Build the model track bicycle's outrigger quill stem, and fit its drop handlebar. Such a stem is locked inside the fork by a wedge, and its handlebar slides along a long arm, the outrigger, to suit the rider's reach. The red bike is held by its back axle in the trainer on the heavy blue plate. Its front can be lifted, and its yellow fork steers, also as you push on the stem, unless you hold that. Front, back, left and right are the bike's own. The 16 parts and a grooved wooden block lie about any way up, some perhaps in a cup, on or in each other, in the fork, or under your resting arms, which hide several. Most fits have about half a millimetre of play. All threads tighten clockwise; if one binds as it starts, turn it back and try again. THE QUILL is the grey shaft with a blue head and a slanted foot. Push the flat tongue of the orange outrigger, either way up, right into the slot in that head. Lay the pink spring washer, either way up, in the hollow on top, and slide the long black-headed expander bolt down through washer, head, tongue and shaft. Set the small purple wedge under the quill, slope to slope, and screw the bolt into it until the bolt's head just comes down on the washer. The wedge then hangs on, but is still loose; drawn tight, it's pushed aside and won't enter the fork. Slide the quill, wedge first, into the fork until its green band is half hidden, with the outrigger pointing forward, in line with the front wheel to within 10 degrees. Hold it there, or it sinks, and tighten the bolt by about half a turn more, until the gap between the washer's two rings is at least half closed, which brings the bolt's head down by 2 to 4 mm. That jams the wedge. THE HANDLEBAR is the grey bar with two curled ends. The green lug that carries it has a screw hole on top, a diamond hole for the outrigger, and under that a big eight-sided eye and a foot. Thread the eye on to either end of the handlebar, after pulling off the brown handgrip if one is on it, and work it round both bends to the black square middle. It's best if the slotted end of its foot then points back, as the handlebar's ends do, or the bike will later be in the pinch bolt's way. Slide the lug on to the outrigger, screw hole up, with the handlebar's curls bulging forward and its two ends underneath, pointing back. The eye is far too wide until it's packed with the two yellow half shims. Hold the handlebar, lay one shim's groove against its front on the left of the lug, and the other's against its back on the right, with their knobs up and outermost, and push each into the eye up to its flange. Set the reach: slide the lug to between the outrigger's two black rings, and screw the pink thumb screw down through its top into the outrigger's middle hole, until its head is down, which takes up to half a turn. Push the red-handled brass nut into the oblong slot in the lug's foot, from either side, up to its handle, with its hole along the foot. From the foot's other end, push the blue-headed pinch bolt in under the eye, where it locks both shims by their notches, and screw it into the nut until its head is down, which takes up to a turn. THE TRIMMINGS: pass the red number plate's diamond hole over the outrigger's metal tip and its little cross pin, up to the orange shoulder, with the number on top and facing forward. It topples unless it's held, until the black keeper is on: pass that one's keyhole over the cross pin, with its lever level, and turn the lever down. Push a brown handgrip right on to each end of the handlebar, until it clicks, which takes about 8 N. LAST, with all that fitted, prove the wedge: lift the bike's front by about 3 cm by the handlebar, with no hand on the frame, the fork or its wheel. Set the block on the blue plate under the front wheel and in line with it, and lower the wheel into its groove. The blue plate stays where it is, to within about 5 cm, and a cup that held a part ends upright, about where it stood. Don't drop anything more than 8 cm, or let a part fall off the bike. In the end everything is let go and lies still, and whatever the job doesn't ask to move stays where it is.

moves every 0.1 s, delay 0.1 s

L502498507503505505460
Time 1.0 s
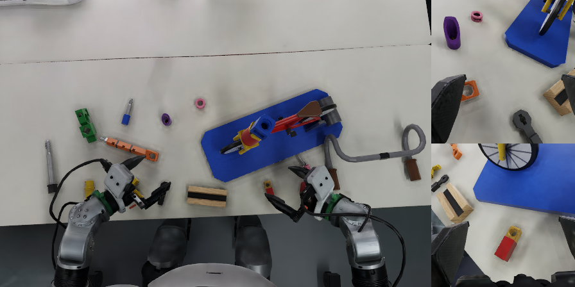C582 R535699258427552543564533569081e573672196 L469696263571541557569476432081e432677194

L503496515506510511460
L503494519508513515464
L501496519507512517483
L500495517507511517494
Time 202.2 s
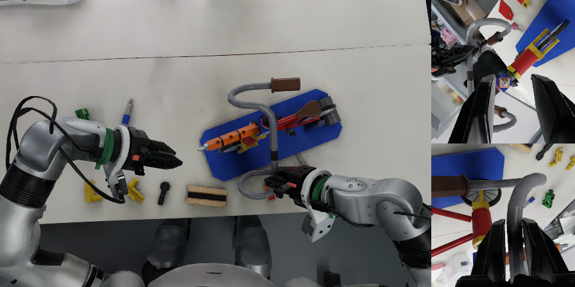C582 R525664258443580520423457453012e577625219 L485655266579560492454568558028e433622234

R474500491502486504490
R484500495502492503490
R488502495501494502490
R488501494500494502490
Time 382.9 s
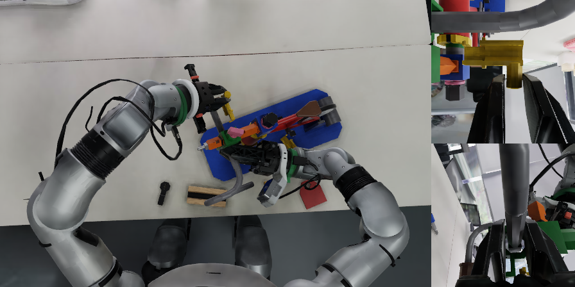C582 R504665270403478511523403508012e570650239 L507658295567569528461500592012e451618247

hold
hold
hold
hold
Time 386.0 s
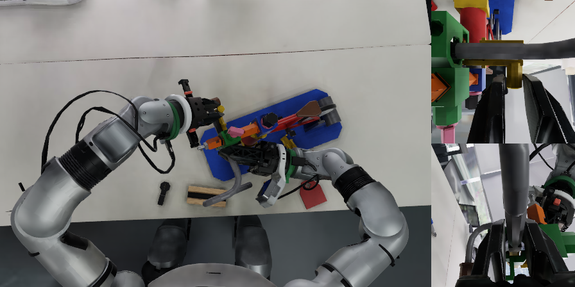C582 R503664270403477511524403509012e569650239 L504661289567569527463500593012e446619244

hold
hold
hold
hold
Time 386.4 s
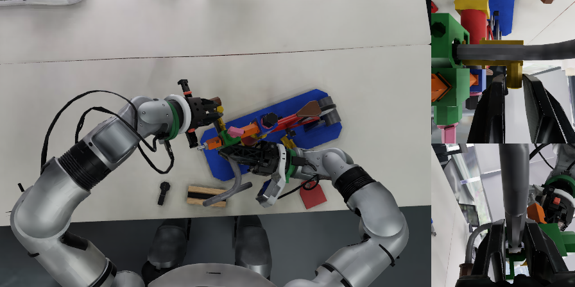C582 R503665270403477511524403508012e570650239 L504661289566570526463500593012e446619244

hold
L501499498
L502500496
L503500494
L503500493
L504500491
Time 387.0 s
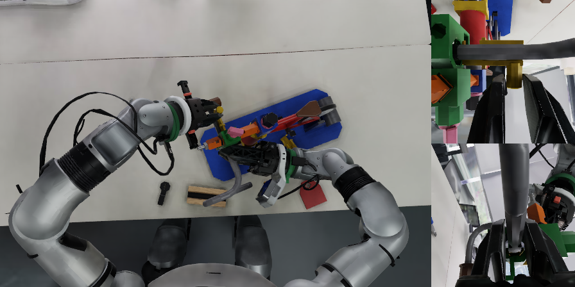C582 R503665270403477511524403509012e570650239 L504661288566570528462498593012e445618243

L505500490
L506500489
L507500488
L508500487498503500490
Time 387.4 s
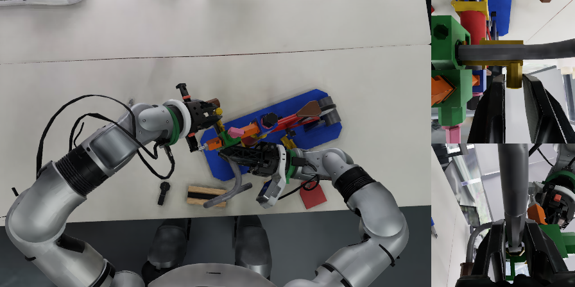C582 R503665270403477510524403509012e570650239 L503661288565570531460497592012e444618243

L509500487498503499490
L509500488498503499490
L508500490498504499490
L505500494498502500490
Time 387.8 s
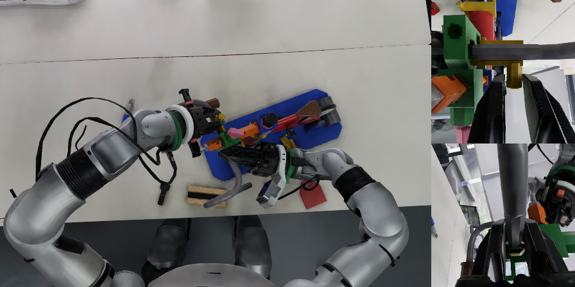C582 R503665270403477511523403509012e570650239 L505661285565570529461498592012e444618242

L503500496
L503500496
L503500497
L503500497
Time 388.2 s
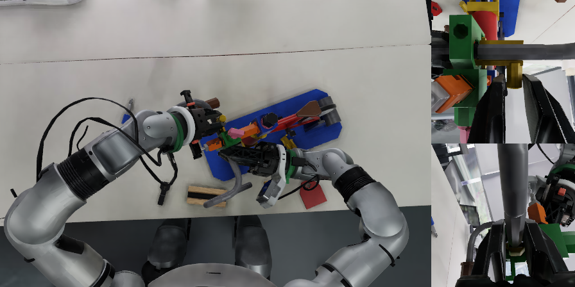C582 R503665270403477511524403509012e570650239 L505661284565571528462498592012e444617242

L502500498
hold
hold
R502500501 L503500500
R503501501 L504501500
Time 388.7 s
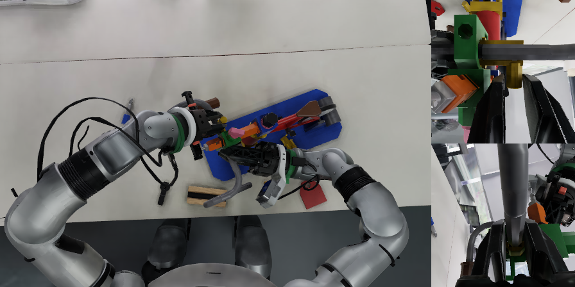C582 R503665270403477511524403509012e570650239 L505661284565571528462499593012e445617242

R503501501 L503500500
L502500500
hold
hold
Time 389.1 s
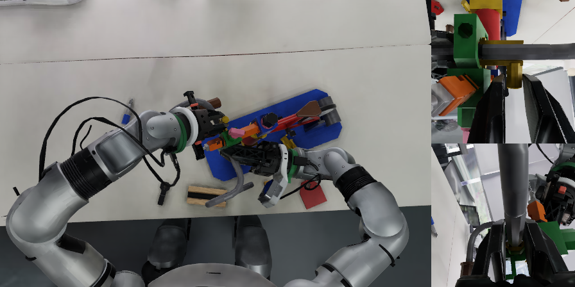C582 R504665270403477511524403510012e570650239 L506661284565571528462498593012e445617243

hold
hold
R501501500 L501501500
R502501501 L502501500
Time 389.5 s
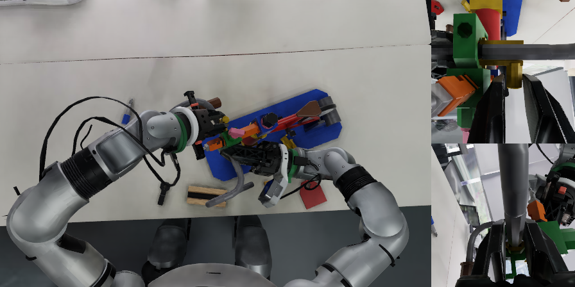C582 R504665270403477511524403509012e570650239 L506661284565571528462499593012e445617243

L502500500
hold
hold
hold
